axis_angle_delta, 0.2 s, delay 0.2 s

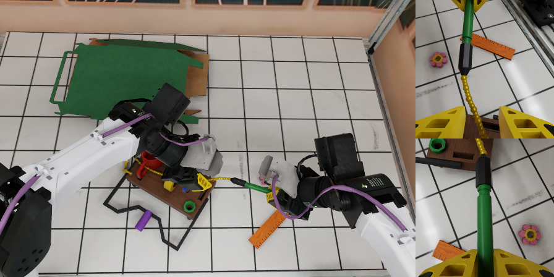R 224 -183 137, 25 53 -81, 92 -39 2, 11. L 260 -48 140, -29 -72 -63, -93 37 1, 28. Camera 1 -4 859, 44 -5 -90, -3 -100 5

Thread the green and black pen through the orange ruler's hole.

right position: -0.2 -1.5 1.1; rotation: -0.22 0.26 0.94 6.7; gripper: 0.0
left position: -0.1 -2.8 1.9; rotation: -0.79 -0.15 0.59 7.0; gripper: 2.8
